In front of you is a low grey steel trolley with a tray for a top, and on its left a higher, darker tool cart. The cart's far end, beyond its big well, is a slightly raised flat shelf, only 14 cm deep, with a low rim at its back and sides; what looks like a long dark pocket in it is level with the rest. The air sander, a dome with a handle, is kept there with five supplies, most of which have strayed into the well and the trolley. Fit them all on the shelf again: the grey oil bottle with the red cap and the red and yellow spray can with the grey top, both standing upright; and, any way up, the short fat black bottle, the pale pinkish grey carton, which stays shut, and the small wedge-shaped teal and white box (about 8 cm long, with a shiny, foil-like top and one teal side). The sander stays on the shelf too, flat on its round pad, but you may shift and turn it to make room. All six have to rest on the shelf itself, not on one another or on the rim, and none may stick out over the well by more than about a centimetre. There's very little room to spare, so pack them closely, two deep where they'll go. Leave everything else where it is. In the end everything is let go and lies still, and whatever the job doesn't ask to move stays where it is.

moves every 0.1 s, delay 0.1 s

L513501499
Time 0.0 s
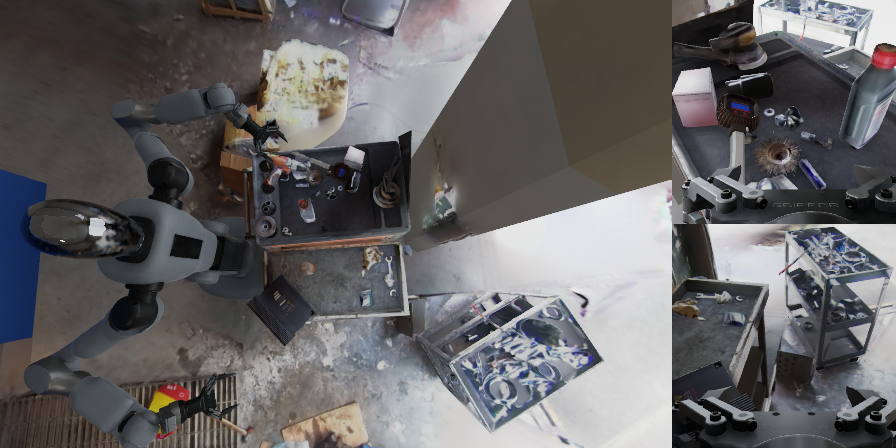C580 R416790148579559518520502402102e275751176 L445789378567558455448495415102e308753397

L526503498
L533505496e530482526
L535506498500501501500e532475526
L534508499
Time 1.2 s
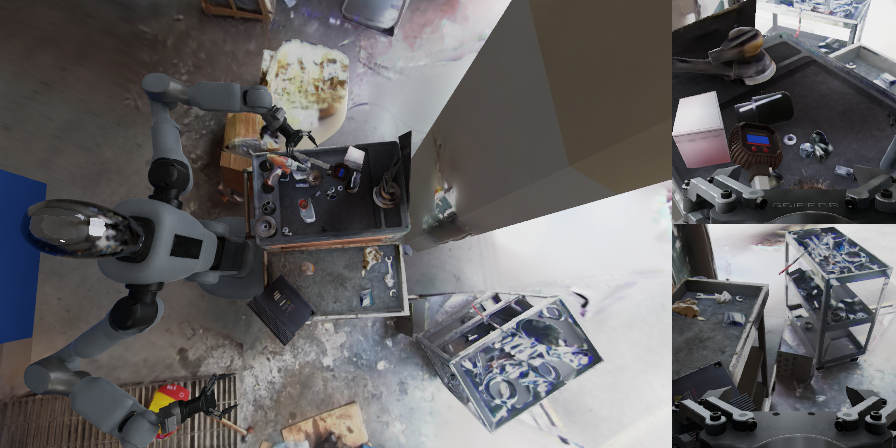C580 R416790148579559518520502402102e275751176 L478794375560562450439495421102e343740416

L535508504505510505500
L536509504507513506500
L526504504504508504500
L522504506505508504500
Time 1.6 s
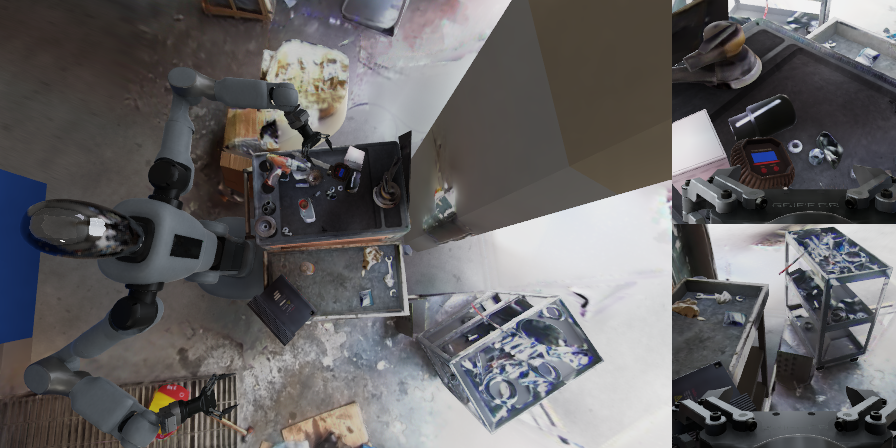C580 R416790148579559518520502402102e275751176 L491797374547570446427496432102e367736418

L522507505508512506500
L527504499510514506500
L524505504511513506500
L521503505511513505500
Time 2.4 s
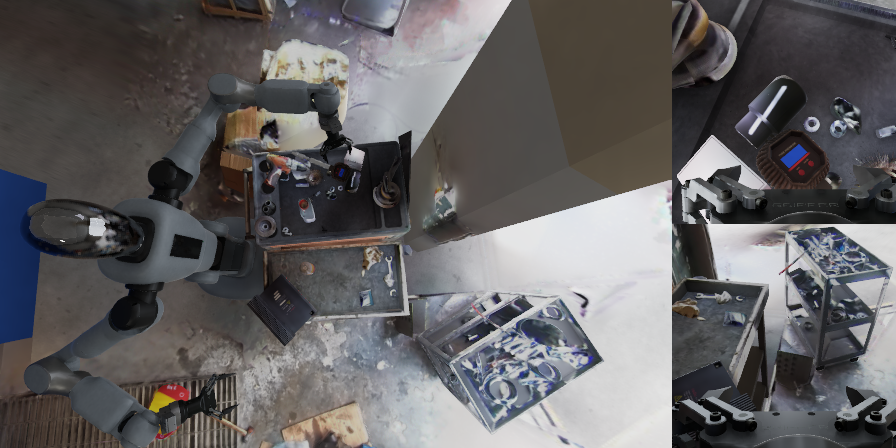C580 R416790148579559518520502402102e275751176 L506801375515590459407499462102e405730407

L512503504514511504500
L510504504515512504500
L510502502515512503500
L508503503515511502500e520480478
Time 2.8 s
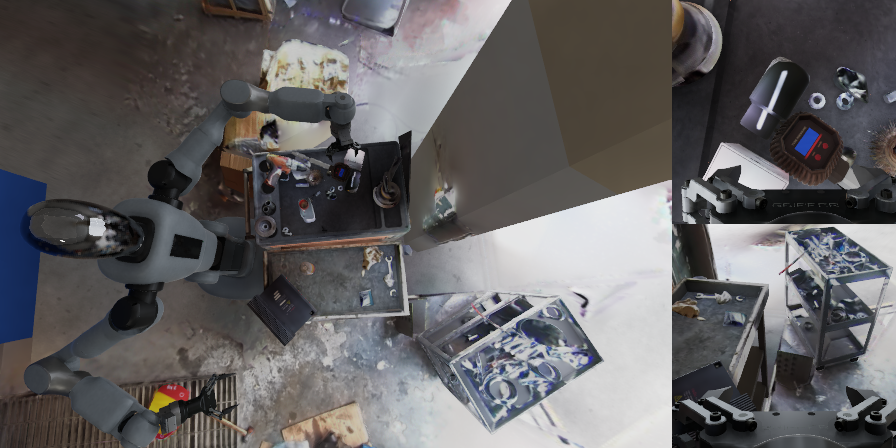C580 R416790148579559518520502402102e275751176 L511802377505597478402500479102e418724398

L508502502516510502500e518477478
L507502504517510501500
L507502503517511501500
L506503502516511501500
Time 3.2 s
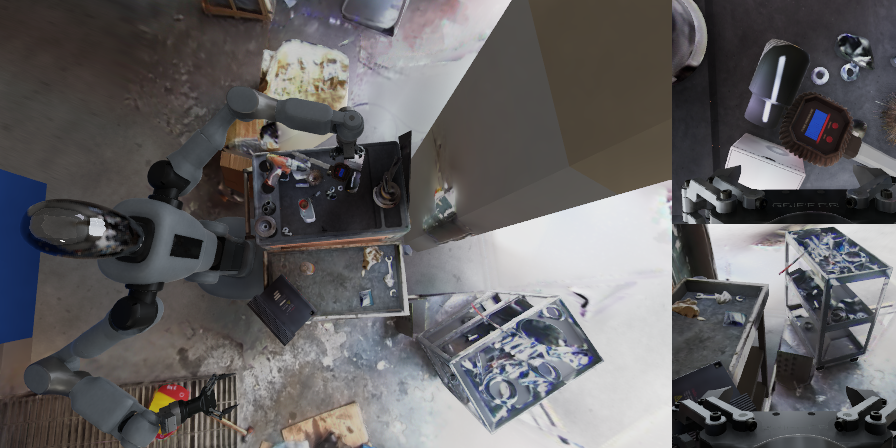C580 R416790148579559518520502402102e275751176 L515803378501600504400501496102e426717389

L506502499516510500500e512481480
L505502500517510499500e509478480
L504502502518510499500
L503503501517510499500
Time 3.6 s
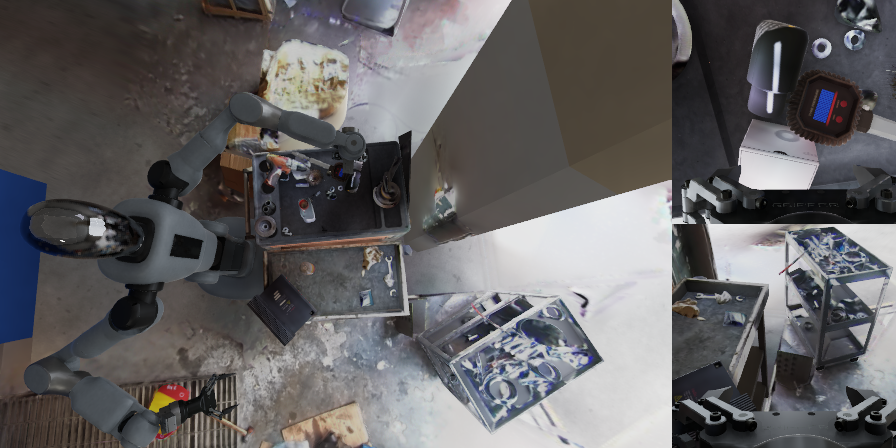C580 R416790148579559518520502402102e275751176 L518803378504597524400502508102e430711382

L503503500516509499500
L502502499510506499500e505485484
L502502499510506499500e505483482
L504499505515507497500
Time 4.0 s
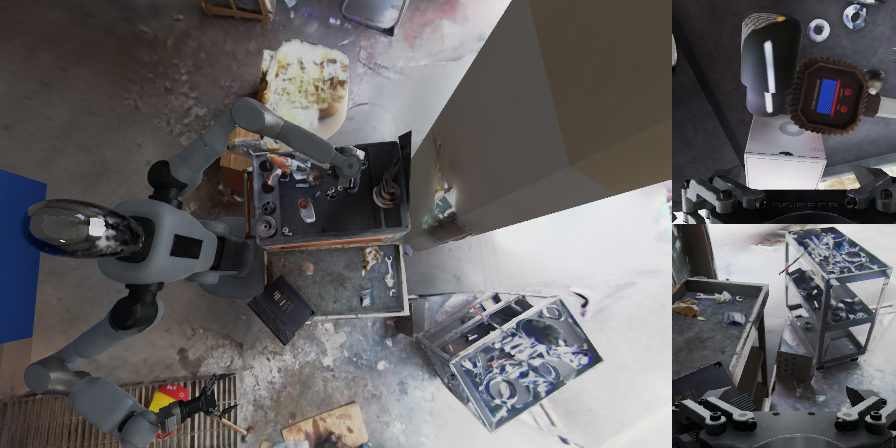C580 R416790148579559518520502402102e275751176 L520803379510590543402501520102e433707375

L502502500515508498500
L500503499513507498500
L500502500507504499500e504492487
L499502499e502494492
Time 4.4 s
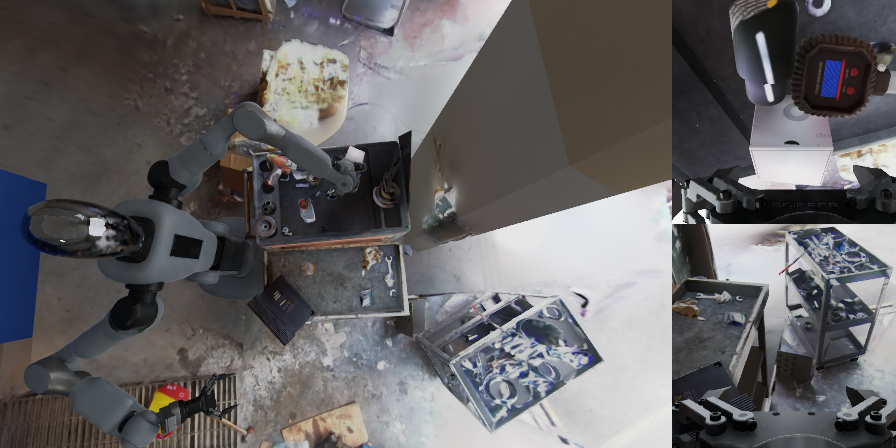C580 R416790148579559518520502402102e275751176 L521804379517581556404501528102e434704370

L501498502
hold
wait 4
L504507503
L508515506501501499500
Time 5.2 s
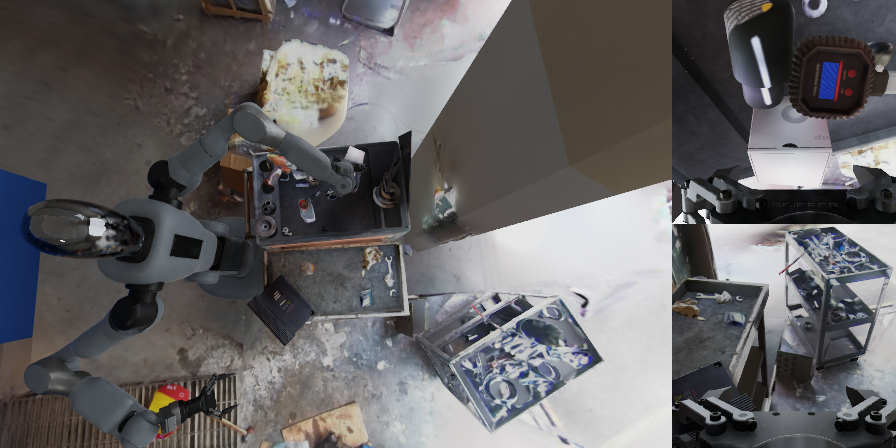C580 R416790148579559518520502402102e275751176 L521804379517581557404500529102e435703369

L507520509
L504519511
L504516512
L503515512e504506497
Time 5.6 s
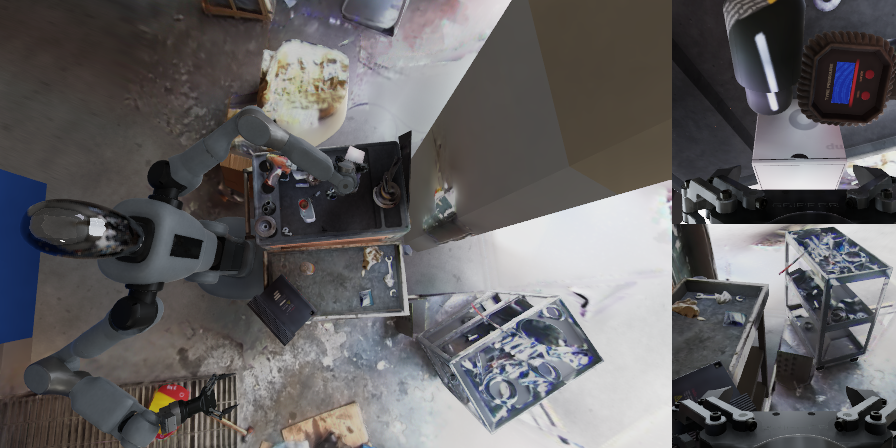C580 R416790148579559518520502402102e275751176 L524811382519580557405501530102e437707368

L502513510e503504496
L502510508
L501507505
L500505503
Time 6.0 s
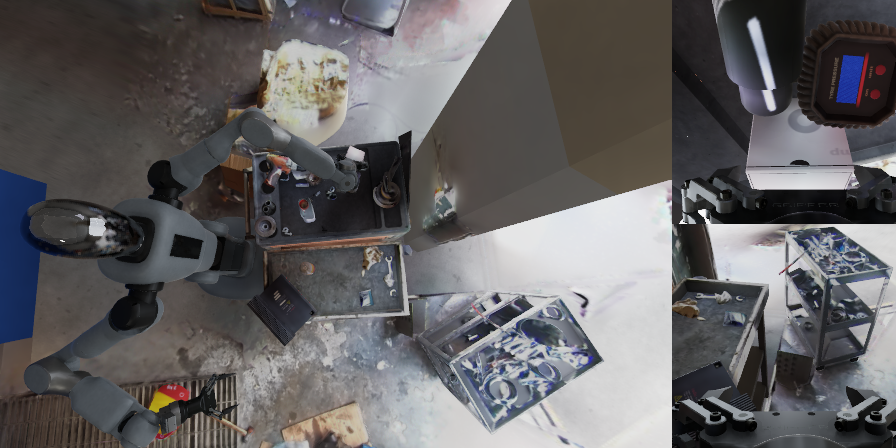C580 R416790148579559518520502402102e275751176 L525815386519580557405501530102e438709368

L500503501500500500460
L499503501500500500460
L499502501500499500460
L499502500499499500460
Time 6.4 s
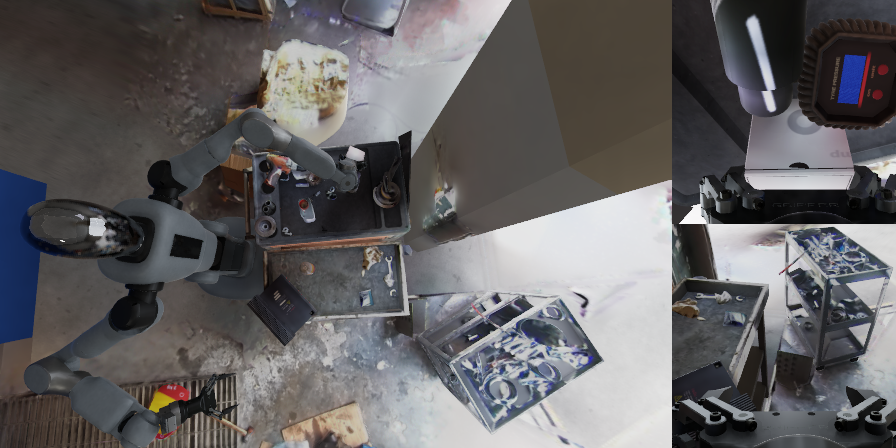C580 R416790148579559518520502402102e275751176 L525816386519580557405501530084e438710367

L499502501500500500460
L499502501500500501460
L500489500
L501477501500501500490
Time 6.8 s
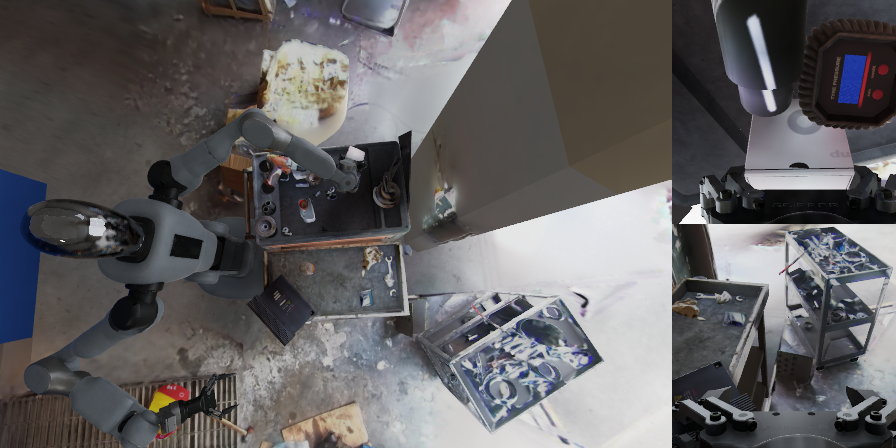C580 R416790148579559518520502402102e275751176 L525816386518580557405500530084e437709368

L501460498500504499490
L500452495500507500490
L497450491500510500490
L495450489500511500490
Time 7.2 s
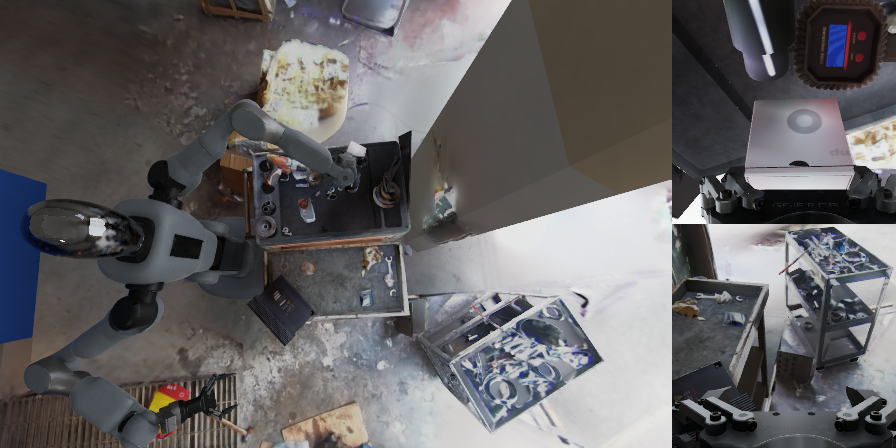C580 R416790148579559518520502402102e275751176 L526800385522580556407500537084e432700371

L492452487500512500490
L492453486500513500490
L491459486500513500490e472472509
L492464487500512500490e475475506
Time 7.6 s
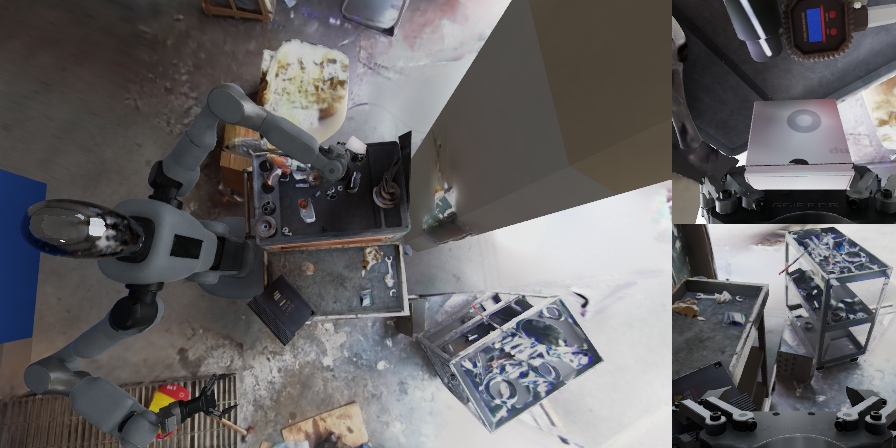C580 R416790148579559518520502402102e275751176 L523781381532580551415500552084e422690376

L495480492500507500490
L498493496
hold
hold
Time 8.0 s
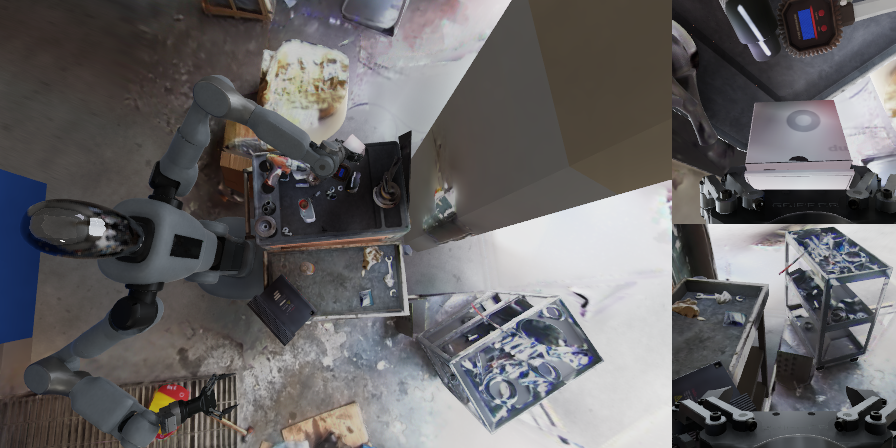C580 R416790148579559518520502402102e275751176 L521774378536580548419500559084e417684378

hold
hold
hold
hold
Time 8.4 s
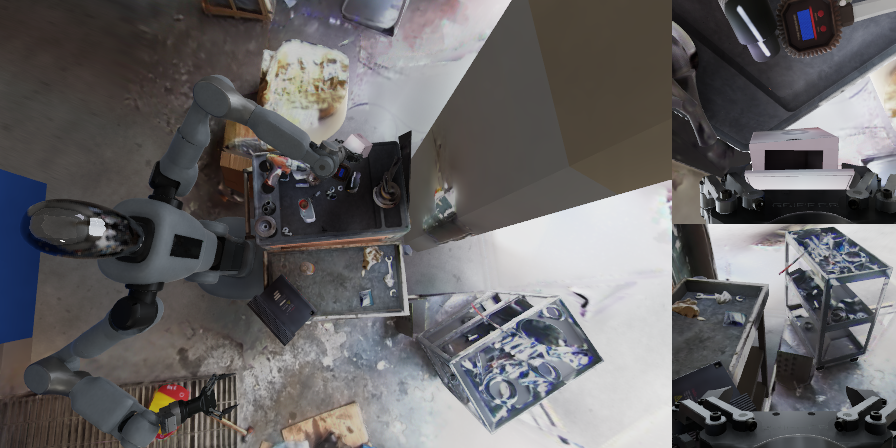C580 R416790148579559518520502402102e275751176 L521774378536580548420500559084e417684378

hold
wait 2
L521504466502513499490e512504489
L556521380503541498490e536515467
L543520393502534499490e531513471
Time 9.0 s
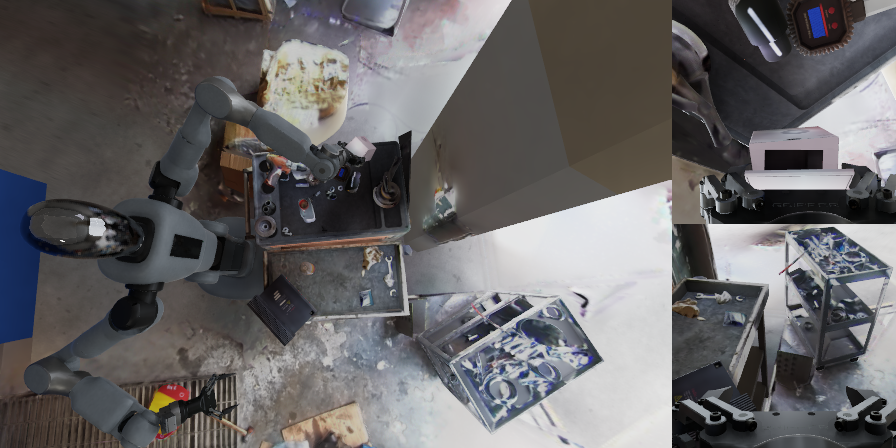C580 R416790148579559518520502402102e275751176 L529776367544578544430500571084e419686375

L524534357499540502490e535521465
L514537365499539502490e532525468
L500528400497525503490e521515476
L499505482499504500490
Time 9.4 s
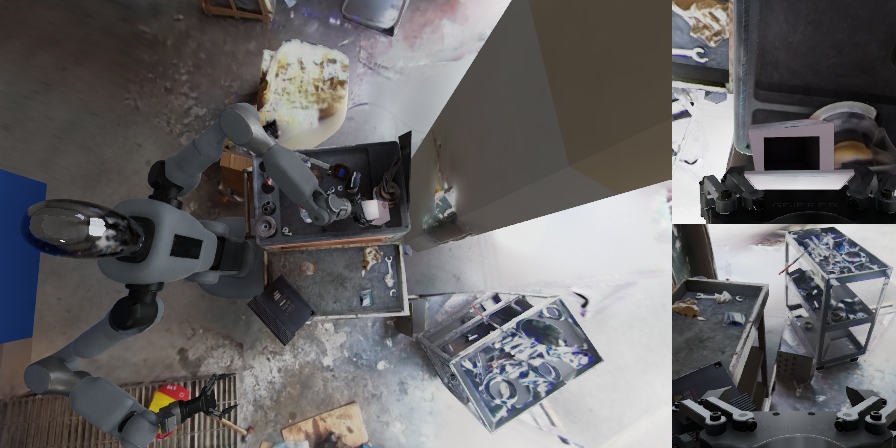C580 R416790148579559518520502402102e275751176 L538788312560579514477500597084e433693362

L502500506
L500501502
hold
hold
